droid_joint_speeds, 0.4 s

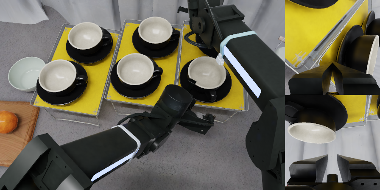R joints 12 140 126 -28 32 24, 640 -213 253, 70 -38 -60, 45 89 -4, 19. L joints -41 126 77 15 -5 91, 427 -134 149, 62 -51 -60, 44 -40 80, 0. Camera 149 -9 752, 43 1 -90, -2 -100 -2

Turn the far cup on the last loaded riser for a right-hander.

[0.00, 0.11, -0.01, 0.16, 0.05, -0.06, 0.78, -0.01, 0.01, -0.01, 0.03, -0.03, 0.00, 1.00]
